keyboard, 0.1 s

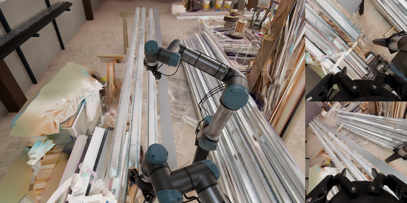R 8 659 1028, 3 86 50, 65 37 -67, 87. L -53 831 323, -25 97 -5, 69 14 -71, 88. Camera 1912, 1 66 75, 100 -1 0

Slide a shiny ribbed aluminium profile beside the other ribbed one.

R> a7 r7 s1 i2 q4 l3 L> d7 f8 w11 i1 q5 l1
